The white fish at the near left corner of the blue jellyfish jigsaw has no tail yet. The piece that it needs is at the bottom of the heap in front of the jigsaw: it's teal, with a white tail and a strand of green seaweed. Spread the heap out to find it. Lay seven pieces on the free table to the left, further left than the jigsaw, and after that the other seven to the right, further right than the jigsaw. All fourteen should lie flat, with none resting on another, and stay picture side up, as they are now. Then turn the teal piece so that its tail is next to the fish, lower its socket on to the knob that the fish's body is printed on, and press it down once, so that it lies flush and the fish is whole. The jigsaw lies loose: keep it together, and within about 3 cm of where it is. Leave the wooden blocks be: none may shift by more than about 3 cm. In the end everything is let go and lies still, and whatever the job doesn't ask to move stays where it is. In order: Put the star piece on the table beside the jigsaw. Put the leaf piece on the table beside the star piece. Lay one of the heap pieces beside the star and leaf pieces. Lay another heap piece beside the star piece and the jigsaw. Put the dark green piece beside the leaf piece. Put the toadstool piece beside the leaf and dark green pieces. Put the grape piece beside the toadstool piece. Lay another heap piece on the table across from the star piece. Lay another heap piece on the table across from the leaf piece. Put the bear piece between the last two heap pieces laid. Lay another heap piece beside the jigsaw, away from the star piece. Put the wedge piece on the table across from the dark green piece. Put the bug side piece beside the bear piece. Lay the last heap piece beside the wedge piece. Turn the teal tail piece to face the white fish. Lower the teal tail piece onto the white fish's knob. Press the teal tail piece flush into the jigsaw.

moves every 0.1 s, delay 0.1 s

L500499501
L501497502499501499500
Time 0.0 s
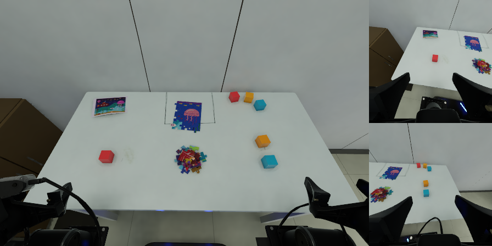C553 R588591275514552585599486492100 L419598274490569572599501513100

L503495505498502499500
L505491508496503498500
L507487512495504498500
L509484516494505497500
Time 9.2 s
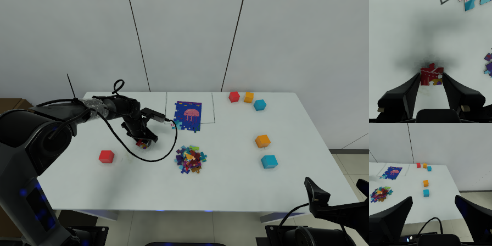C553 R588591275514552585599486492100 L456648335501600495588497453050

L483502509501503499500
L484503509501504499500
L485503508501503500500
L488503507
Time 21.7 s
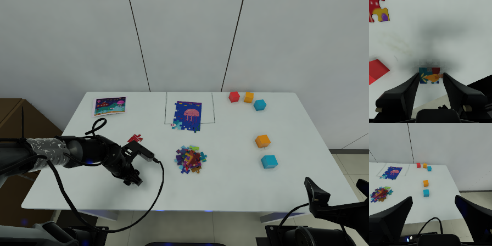C553 R588591275514552584599487492100 L449648297497600497582501442054

L492504499501499499500
L495505499
L497506500
L497508500
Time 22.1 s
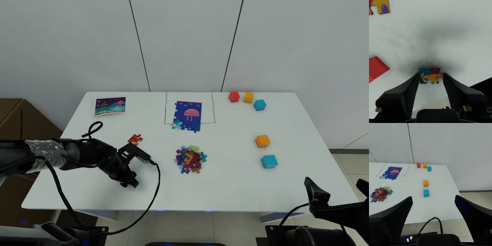C553 R588591275514552584599487492100 L447650297497600499582501443054

L497509499
L497510499
L498508499
L499505499
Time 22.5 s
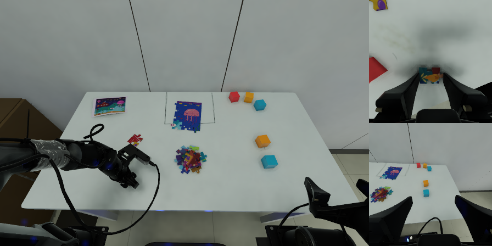C553 R588591275514552584599487492100 L447652297498600499582501443054

L499502499
L498501499
L498501499
L498501499
L499501499
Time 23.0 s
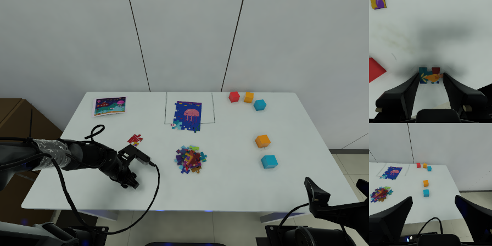C553 R588591275514552584599487492100 L447653297498600499582501443054

hold
hold
hold
hold
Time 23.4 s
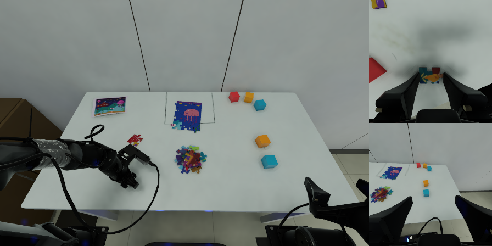C553 R588591275514552584599487492100 L446653297498600499582501443054

L501491499500500500514
L503480500500500500513
L517469505500499500508
L530462512
